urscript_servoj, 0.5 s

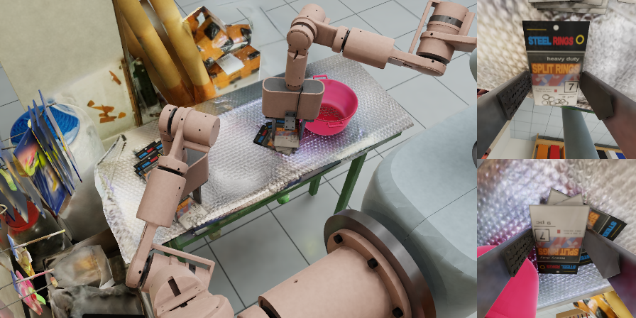R joints -24 100 41 -35 40 92 -109, 515 -102 28, 0 0 -100, 58 81 0, 67. L joints -123 -92 134 -91 -23 116 -63, 453 246 18, 0 0 -100, 22 -98 -1, 67. Camera -88 414 959, 51 -31 -80, -51 -86 0
servoj([-0.4181, 1.7497, 0.7079, -0.6049, 0.7020, 1.6121, -1.9106]) # right
rq_move(47) # right
servoj([-2.1403, -1.6094, 2.3446, -1.5941, -0.3985, 2.0185, -1.0996]) # left
rq_move(46) # left

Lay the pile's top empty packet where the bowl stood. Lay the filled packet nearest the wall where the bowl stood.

servoj([-0.3888, 1.7554, 0.7196, -0.6087, 0.7110, 1.6391, -1.9036]) # right
rq_move(57) # right
servoj([-2.1708, -1.6171, 2.3278, -1.6359, -0.4210, 2.0798, -1.1168]) # left
rq_move(56) # left
